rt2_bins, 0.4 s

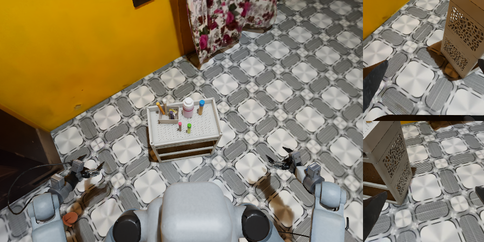R 299 -452 524, 76 30 -58, 37 -93 0, 101. L 299 456 533, 75 -31 -58, -39 -92 -1, 101. Camera 47 24 1499, 41 -1 -91, -4 -100 -1

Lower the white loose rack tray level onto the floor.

0 139 134 128 114 125 147 129 135 120 127 140 126 109 128
